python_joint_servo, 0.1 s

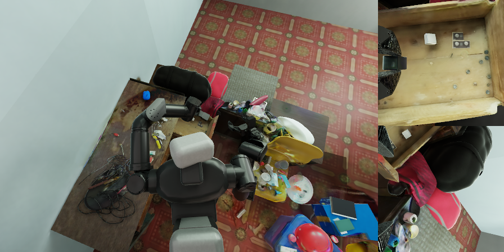R joints 19 -8 -27 -153 17 70 59, 381 -332 122, 78 23 -58, 29 -96 1, 92. L joints 79 179 55 -85 37 45 -50, 450 -11 0, 5 11 -99, -86 51 2, 21. Camera 4 3 1162, 31 -1 -95, -7 -100 -1
right.servo_j([0.325, -0.140, -0.472, -2.664, 0.301, 1.215, 1.034])
right.gripper.move(0.092)
left.servo_j([1.383, 3.129, 0.958, -1.490, 0.638, 0.789, -0.874])
left.gripper.move(0.021)

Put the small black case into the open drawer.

left.servo_j([1.585, 3.130, 0.993, -1.355, 0.519, 0.831, -0.855])
left.gripper.move(0.000)
